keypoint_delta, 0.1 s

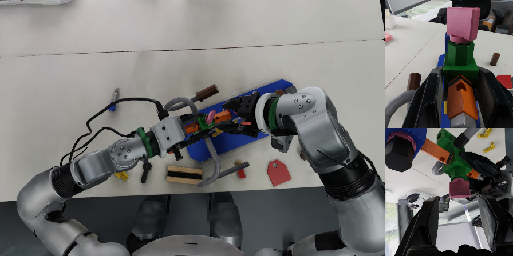R 50 580 109, -66 75 12, -39 -20 -90, 35. L 14 643 105, 89 25 38, 39 0 -92, 26. Camera 862, -1 99 15, 100 1 0

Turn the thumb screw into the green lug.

R496502500502501504499500495 L500500500490500524510500476
